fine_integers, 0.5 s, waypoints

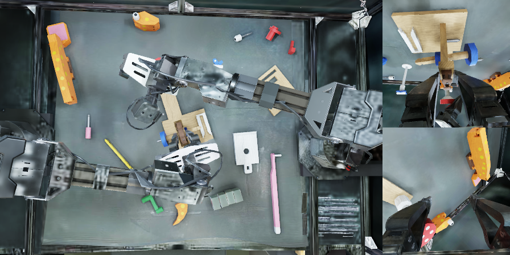R 181 119 145, 12 58 -81, 26 77 59, 63. L 27 -8 114, 48 13 -87, -30 95 -2, 22. Camera 10 10 846, 5 -6 -100, 1 -100 6
18084,11872,14538,4431,29163,9669,6302,2722,-803,11371,-4064,25905,814,2187

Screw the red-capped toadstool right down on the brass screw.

19206,11113,15204,-696,29659,6807,6320,3040,-642,10690,-4054,25893,1119,0
